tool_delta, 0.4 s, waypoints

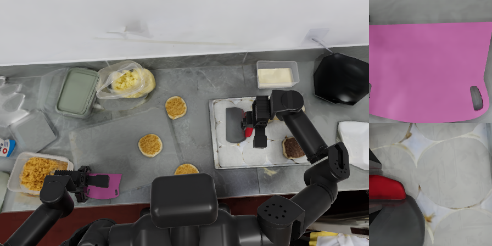R 275 1207 365, 0 100 0, -100 0 3, 46. L -413 1256 127, 0 100 0, -2 0 -100, 101. Camera 1245, -1 95 30, 100 1 0

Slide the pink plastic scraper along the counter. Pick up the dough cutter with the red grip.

R501500517500500500499 L500501497500500500490
